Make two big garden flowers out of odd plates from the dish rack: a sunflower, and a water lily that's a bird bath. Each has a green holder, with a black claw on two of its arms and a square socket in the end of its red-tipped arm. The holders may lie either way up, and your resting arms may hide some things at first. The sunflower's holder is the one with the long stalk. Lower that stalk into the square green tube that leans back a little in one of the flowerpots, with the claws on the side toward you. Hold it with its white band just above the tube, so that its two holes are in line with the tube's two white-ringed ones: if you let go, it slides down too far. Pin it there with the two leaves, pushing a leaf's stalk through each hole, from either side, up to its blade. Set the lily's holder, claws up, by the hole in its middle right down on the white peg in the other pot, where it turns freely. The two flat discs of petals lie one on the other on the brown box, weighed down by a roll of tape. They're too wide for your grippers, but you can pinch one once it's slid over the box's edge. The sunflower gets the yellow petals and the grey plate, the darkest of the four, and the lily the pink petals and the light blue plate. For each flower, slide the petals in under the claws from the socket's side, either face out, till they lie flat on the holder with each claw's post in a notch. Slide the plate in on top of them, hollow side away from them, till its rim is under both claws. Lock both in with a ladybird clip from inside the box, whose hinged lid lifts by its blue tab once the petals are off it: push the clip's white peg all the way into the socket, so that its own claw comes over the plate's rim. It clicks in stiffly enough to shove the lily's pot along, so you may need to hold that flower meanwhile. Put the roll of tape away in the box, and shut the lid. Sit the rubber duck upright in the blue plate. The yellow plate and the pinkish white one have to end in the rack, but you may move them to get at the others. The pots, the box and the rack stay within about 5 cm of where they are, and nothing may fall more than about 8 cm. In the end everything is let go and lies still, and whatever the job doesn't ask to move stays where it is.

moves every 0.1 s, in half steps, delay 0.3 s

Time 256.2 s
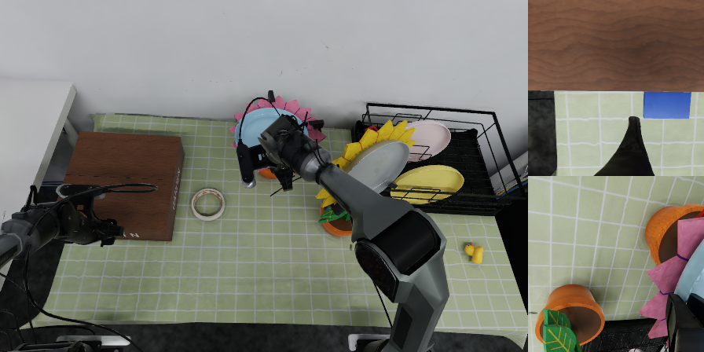C561 R523675352512595530477473594004 L422695314500598519600500499055

hold
hold
hold
hold
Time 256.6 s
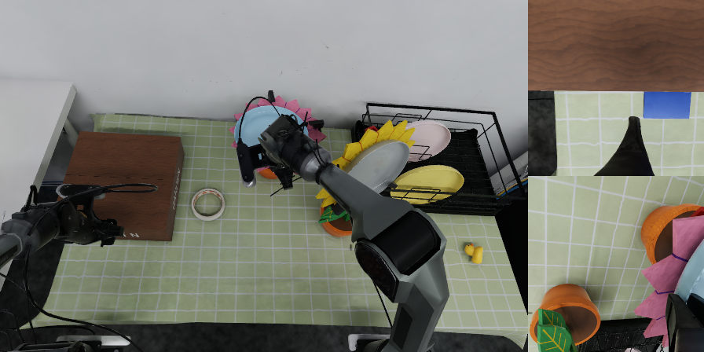C561 R523674353512594531477472593004 L422695314500598519600500499055

hold
R503510503503500503500
R505518505505500505500
R506520510507498506500
R508512515507500506500
R514506518505502505500
R520500520
R523498523
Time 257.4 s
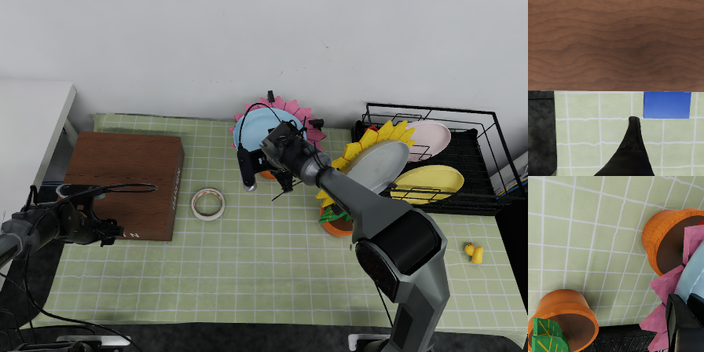C561 R523678354509594534474469592004 L422695314500598519600500499055

R522498525
R520498526
R516498527
R510498517
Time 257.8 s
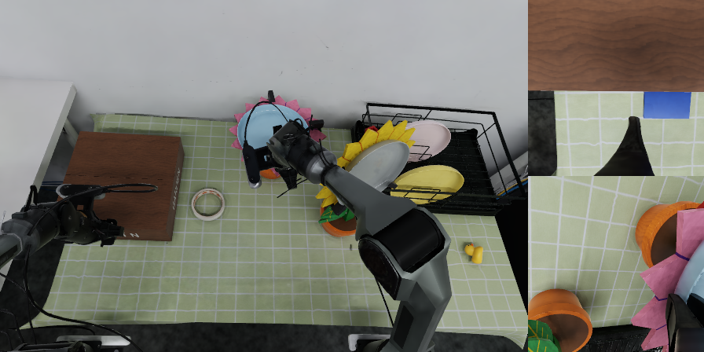C561 R526678357509593535475468591004 L422695314500598519600500499055

R504498509
hold
hold
hold
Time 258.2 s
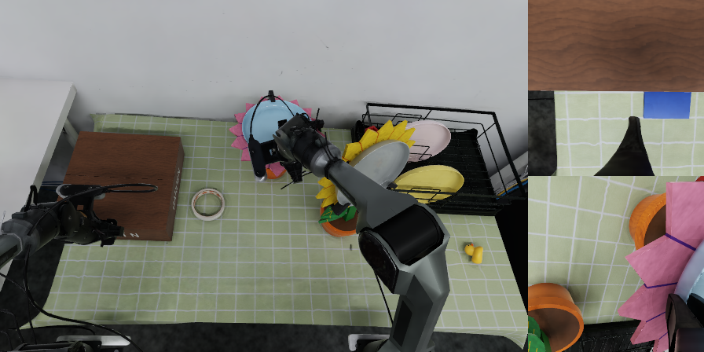C561 R528678360509593536474468591004 L422695314500598519600500499055

hold
hold
hold
hold
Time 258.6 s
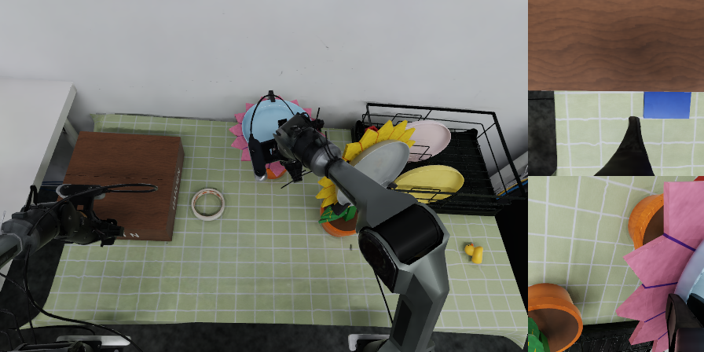C561 R528678360508593536475467591004 L422695314500598519600500499055

hold
hold
R501502498501500498514 L498522506498500501500
R501502498501500498506 L499546512
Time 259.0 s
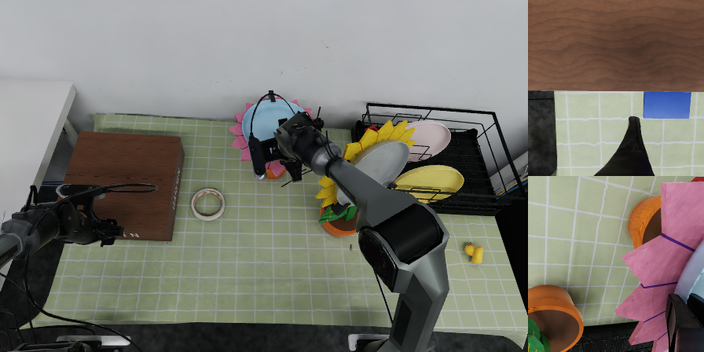C561 R528678361508593535476468592004 L422695314500598519600500499055

R501502498500500500508 L498550514
R501500498501500498506 L498542514
R498466485 L499528510
R494430469 L500518508
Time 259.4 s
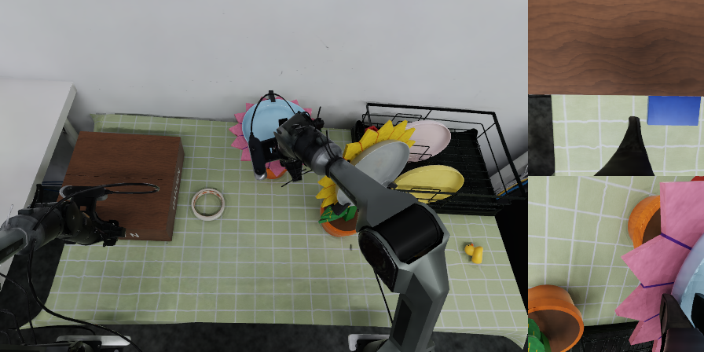C561 R528678361508593535476468592014 L422701314500599517600500499055

R496426470 L501510504
R494438476 L501504502
R495468486 L502502501500500500481
R496486491 L502500501500500500481
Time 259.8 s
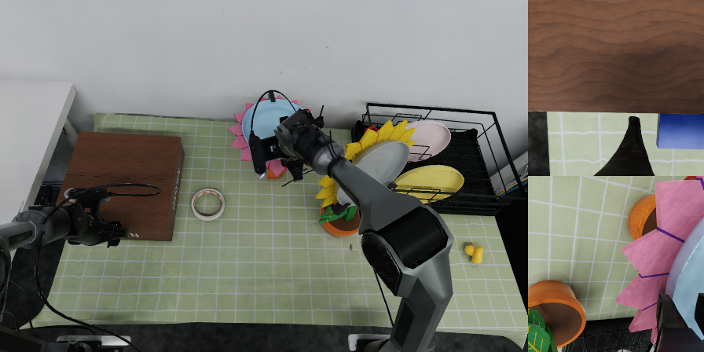C561 R528671358509593535477468592018 L422705315500598518600500499055

R498494493 L501500502500500500490
R497494495
R497494495
R495494495
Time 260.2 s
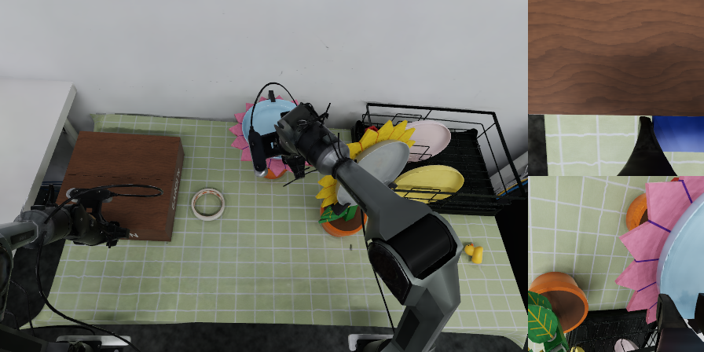C561 R528668357510593535477468592018 L422705315500598518600500499040

R495496495 L499500502500500500506
R497498497
hold
hold
hold
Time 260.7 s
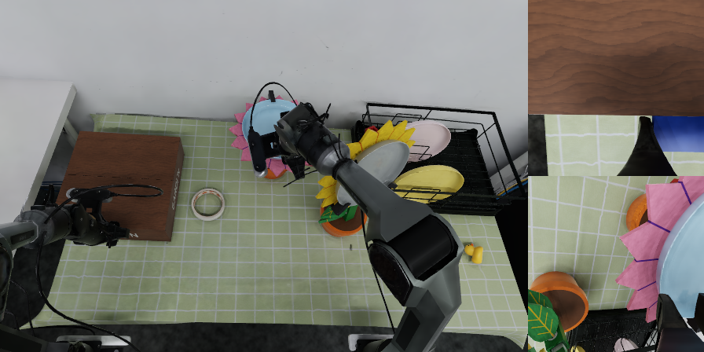C561 R527667356509593536477467592018 L422705315500598518600500499040

L500470500504500499500
L500440500508500500500
L500416506510500501500
L501404513513500499500
L501404521513500499500
